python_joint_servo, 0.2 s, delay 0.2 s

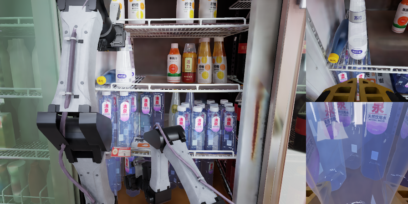R joints 31 148 56 80 -3 -1, 446 143 97, 80 56 -20, 58 -82 1, 57. L joints 3 72 139 -87 1 0, 206 151 668, 94 4 -34, 4 -100 0, 0. Camera -432 -16 651, 97 7 -22, 8 -100 0
right.servo_j([0.548, 2.578, 0.973, 1.403, -0.059, -0.022])
right.gripper.move(0.057)
left.servo_j([0.053, 1.252, 2.423, -1.514, 0.021, 0.005])
left.gripper.move(0.000)

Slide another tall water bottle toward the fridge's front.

right.servo_j([0.460, 2.479, 0.869, 1.481, -0.440, -0.095])
right.gripper.move(0.030)
